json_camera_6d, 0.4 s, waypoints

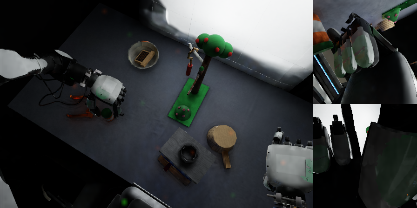R 317 135 530, 3 -12 99, -18 98 12, 90, tips 30 129 74, 31 14 82, 22 75 8, 38 73 -4, 53 71 -16. L -181 39 749, -10 93 36, 99 12 -4, 47, tips 26 -109 80, 25 -36 83, 19 -74 16, 36 -73 4, 52 -73 -8. Camera 740, 0 -37 -93
{"right": {"position": [0.317, 0.135, 0.530], "rotation": [0.983, 0.183, -0.006, -0.181, 0.976, 0.119], "gripper": 0.090, "thumb": [0.030, 0.129, 0.074], "index": [0.031, 0.014, 0.082], "middle": [0.022, 0.075, 0.008], "ring": [0.038, 0.073, -0.004], "little": [0.053, 0.071, -0.016]}, "left": {"position": [-0.181, 0.039, 0.749], "rotation": [0.086, -0.355, 0.931, 0.991, 0.125, -0.043], "gripper": 0.047, "thumb": [0.026, -0.109, 0.080], "index": [0.025, -0.036, 0.083], "middle": [0.019, -0.074, 0.016], "ring": [0.036, -0.073, 0.004], "little": [0.052, -0.073, -0.008]}}

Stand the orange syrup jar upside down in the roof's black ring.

{"right": {"position": [0.318, 0.135, 0.530], "rotation": [0.983, 0.183, -0.006, -0.181, 0.976, 0.119], "gripper": 0.095, "thumb": [0.030, 0.129, 0.074], "index": [0.031, 0.014, 0.082], "middle": [0.022, 0.075, 0.008], "ring": [0.038, 0.073, -0.004], "little": [0.053, 0.071, -0.016]}, "left": {"position": [-0.179, 0.040, 0.747], "rotation": [0.090, -0.350, 0.932, 0.991, 0.125, -0.049], "gripper": 0.020, "thumb": [0.027, -0.102, 0.079], "index": [0.026, -0.043, 0.082], "middle": [0.019, -0.074, 0.016], "ring": [0.036, -0.073, 0.004], "little": [0.052, -0.073, -0.008]}}
